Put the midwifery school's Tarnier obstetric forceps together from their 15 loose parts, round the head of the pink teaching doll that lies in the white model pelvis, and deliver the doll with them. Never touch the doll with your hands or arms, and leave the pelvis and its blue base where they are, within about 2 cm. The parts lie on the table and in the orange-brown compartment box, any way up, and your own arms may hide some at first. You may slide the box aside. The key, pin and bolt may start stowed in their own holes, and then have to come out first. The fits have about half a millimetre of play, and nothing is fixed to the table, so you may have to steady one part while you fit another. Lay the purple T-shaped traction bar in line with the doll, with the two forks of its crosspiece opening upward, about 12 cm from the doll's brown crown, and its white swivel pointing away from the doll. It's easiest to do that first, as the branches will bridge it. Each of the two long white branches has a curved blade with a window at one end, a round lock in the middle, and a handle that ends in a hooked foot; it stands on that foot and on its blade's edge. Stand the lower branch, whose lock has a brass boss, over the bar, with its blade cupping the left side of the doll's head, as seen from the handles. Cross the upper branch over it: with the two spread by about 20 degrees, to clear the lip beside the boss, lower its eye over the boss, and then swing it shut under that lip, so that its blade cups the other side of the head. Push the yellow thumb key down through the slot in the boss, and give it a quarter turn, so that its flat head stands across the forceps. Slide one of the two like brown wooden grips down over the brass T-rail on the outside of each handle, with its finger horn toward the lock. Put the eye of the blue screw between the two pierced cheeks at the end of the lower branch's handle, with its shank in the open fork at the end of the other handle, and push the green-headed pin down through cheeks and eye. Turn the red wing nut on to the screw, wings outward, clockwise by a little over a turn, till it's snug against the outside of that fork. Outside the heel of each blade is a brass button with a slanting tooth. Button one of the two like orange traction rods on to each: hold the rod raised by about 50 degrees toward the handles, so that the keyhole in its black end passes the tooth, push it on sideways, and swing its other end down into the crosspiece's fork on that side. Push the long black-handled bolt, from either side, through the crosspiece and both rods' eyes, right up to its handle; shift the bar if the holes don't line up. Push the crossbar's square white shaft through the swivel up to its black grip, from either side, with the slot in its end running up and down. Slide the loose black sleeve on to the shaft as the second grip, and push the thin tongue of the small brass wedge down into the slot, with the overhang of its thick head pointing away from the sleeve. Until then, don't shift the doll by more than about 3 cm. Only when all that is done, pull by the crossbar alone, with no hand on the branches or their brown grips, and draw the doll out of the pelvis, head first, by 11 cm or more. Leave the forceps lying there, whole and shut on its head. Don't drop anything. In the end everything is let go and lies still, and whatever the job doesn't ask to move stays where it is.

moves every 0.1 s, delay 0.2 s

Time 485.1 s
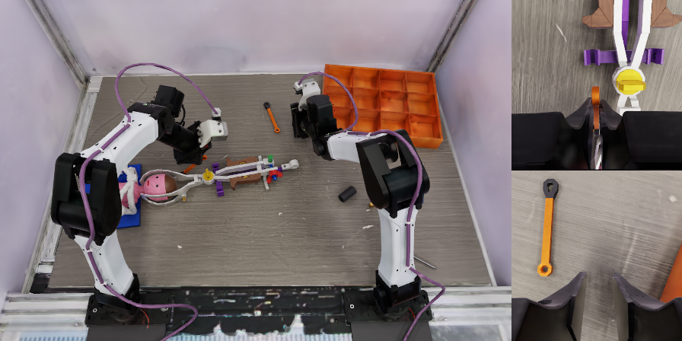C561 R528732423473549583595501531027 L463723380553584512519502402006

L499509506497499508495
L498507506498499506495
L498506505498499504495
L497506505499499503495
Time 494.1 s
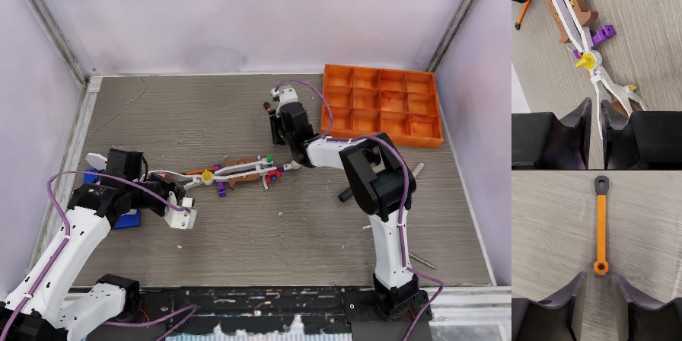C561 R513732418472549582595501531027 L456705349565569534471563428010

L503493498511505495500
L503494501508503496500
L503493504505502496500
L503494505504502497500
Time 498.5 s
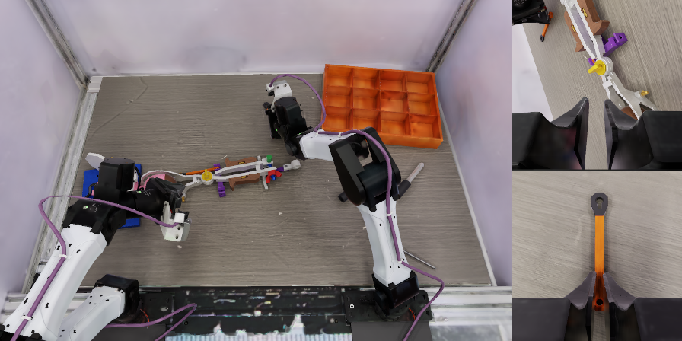C561 R510737427474549583595500531008 L457703348570561537471572437029

R477477481497495506492 L499499502
R468473473495493508492 L500499502
R460470466494491511492 L500498502
R454467461494489513492 L501497502
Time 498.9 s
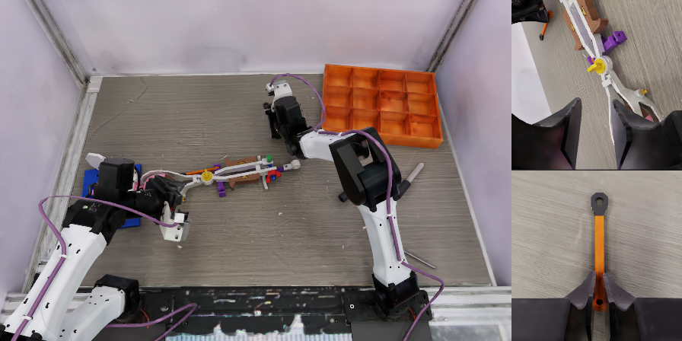C561 R509737425472552581595502532008 L456704348570561537470572437029

R454466459494489513492 L501497501
R458469458493490513492 L501497501
R462471457492491513492 L501497501
R463473454492491513492 L501497501
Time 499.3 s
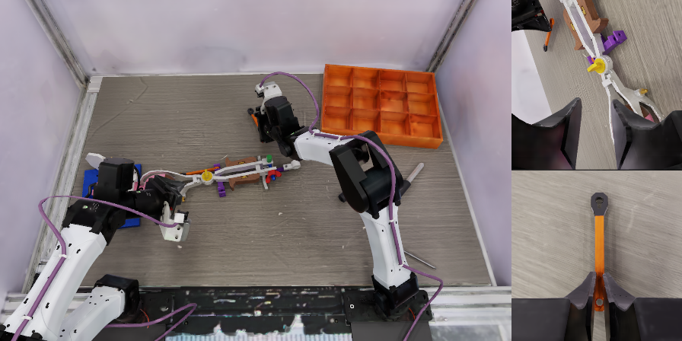C561 R498731417461553575591511540008 L456704348570561537470572437029

R465473453491491512492 L501497501
R466472452491491512492 L501497501
R466471451491491512492 L501497501
R468471450490491512492 L501497501
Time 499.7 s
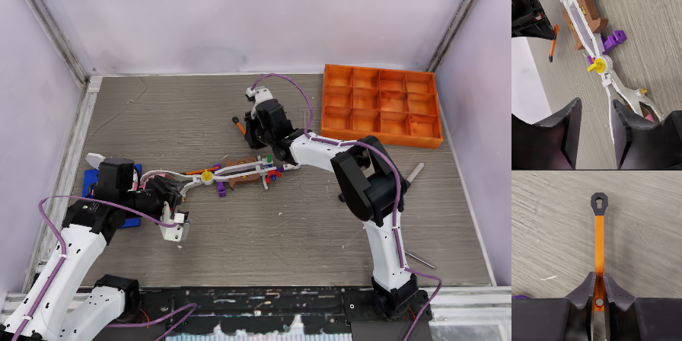C561 R488726405449555566585524546008 L456703348570561538470572438029

R470473448490491511492
R472473447489491511492
R474474446489491511492
R476473446488491510492
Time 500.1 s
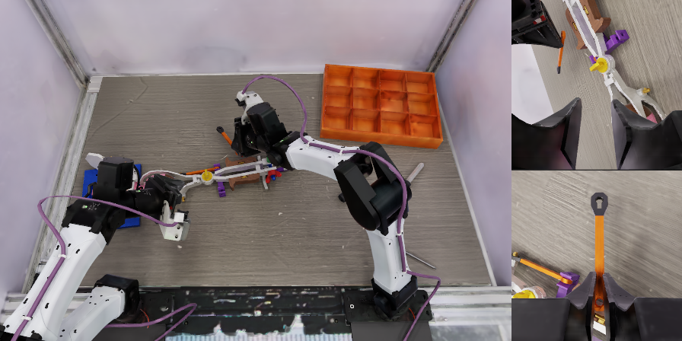C561 R479721393440555557579535550008 L456703348570561538470573438029

R478473445488491510492
R479474444488491510492
R482475442487491509492
R483475442487490508492
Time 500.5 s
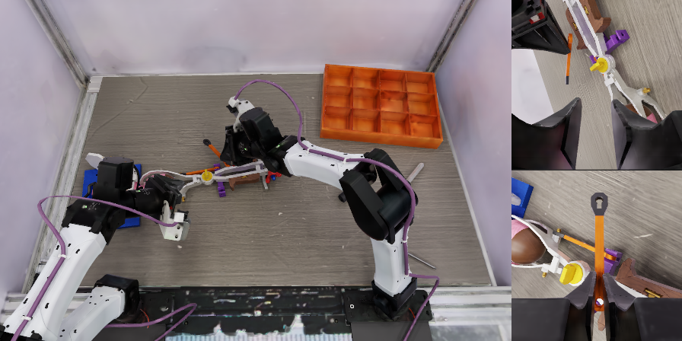C561 R474717382432556548573544552008 L456703348570561538470573438029

R485476445487491508492
R490480456490493507492
R493483459490494506492
R495485463491495505492
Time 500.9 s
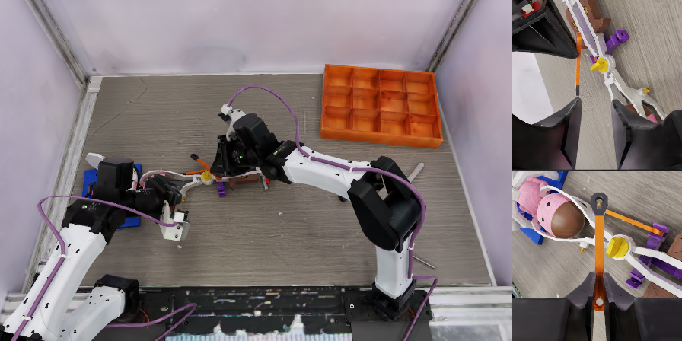C561 R468711368425556535565555552008 L456703348570561538470573438029

R495485464492495504492
R496484466493495504492
R496484470494495504492
R498486473495496504492
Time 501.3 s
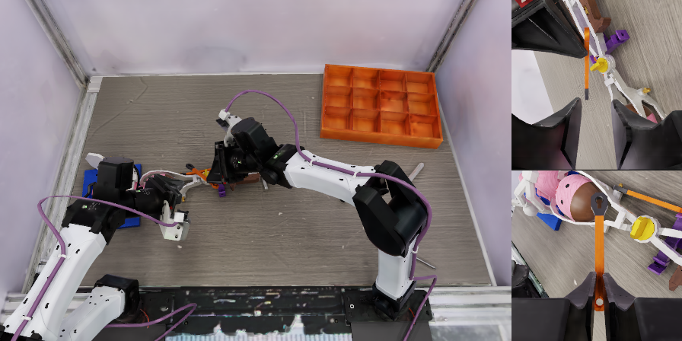C561 R467709362423556529563559551008 L456703348570561538470573438029

R498488475495496503492
R498488475496496503492
R498488475496496503492
R498487476496496503492
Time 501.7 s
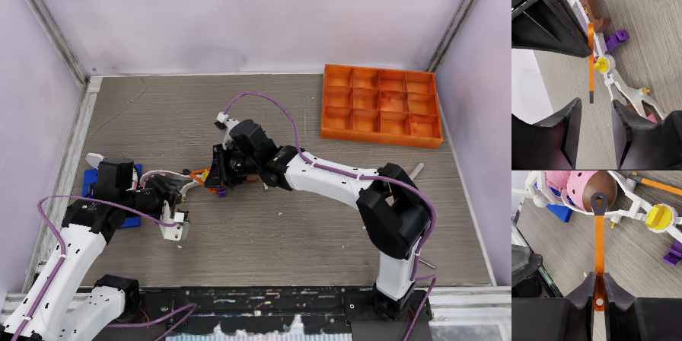C561 R466708359422556526561562550008 L456703348570561538470573438029

R499487479497497503492
R499489482498497503492
R499490484498498503492
R500490485498498503492
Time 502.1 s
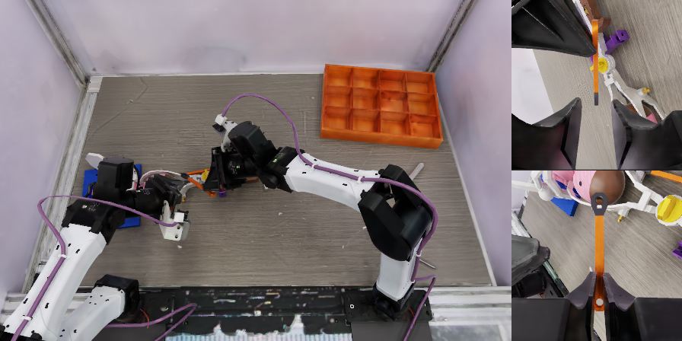C561 R466707356421557524560563549008 L456703348570561538470573438029

R500490486499498503492
R500490486499498503492
R499490488499498503492
R498492493
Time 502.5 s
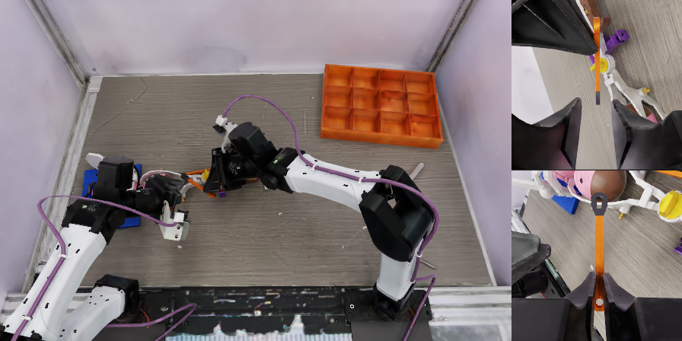C561 R466707355421557523560564549008 L456703348570561538470573438029

R498497498
hold
R500502501
R500502501
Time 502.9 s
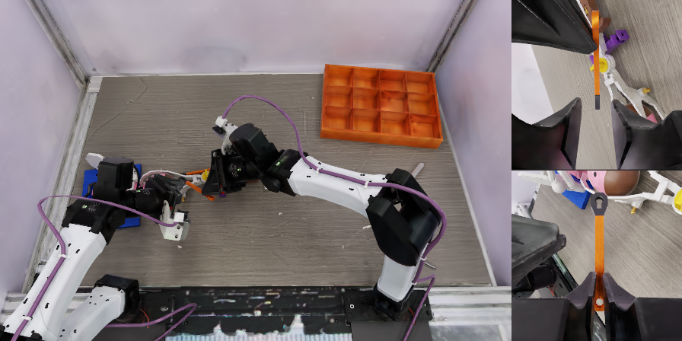C561 R466704352419555521557566549009 L456703348570561538470573438029

R500502501
R499501502
R499501502
R499501502
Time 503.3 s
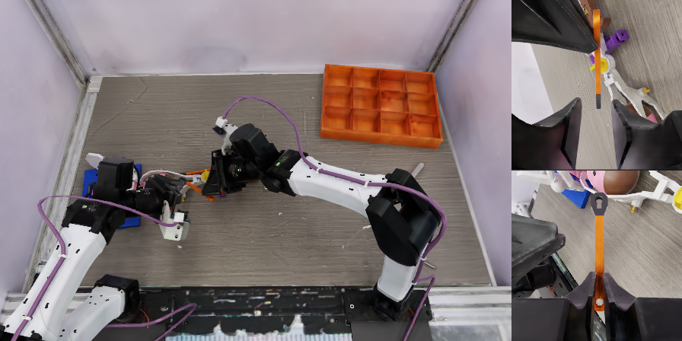C561 R466705352419555521557566549009 L456703348570561538470573438029

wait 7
L504505503
L509510505499500499500
L512513507
L513516506
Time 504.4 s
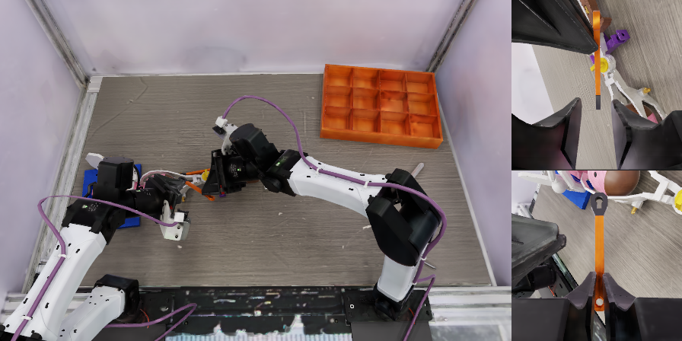C561 R466704352419555521557566549009 L456703349570560538470573438029

L507515504
L506514503
L504512503
L506514502
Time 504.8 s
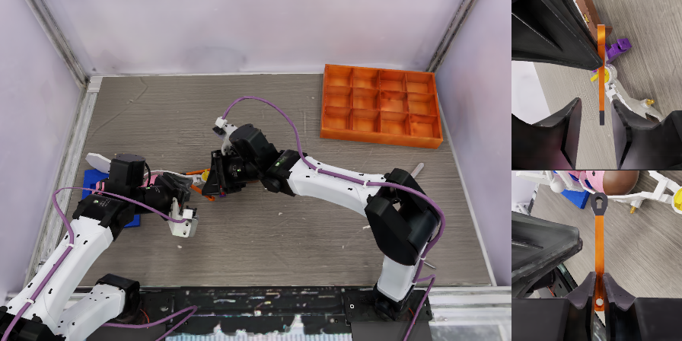C561 R466705352419555521557566549009 L460705351570561537470572438029

L505516501
L505515501
L505515501
L504513501
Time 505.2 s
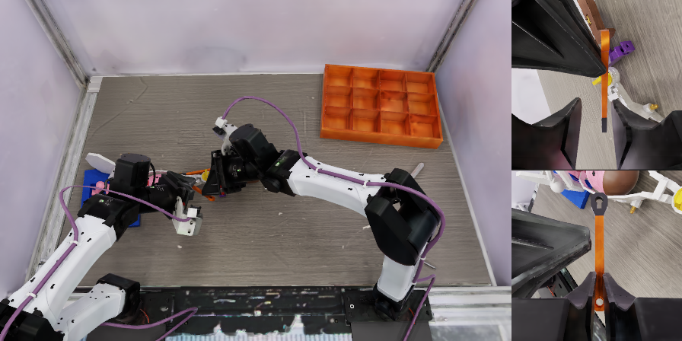C561 R466705352419555521557566549009 L462707352571560537470573438029

L502512500
L500510499
L500509497
L500510496
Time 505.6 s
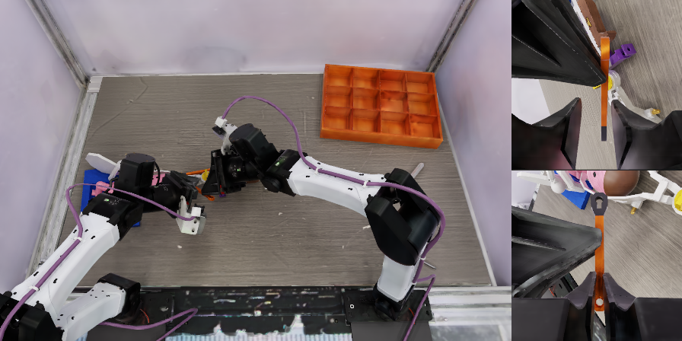C561 R466705352419555521557566549009 L464708353571560538471573438029

L500510496
L499509496
L499505498
hold
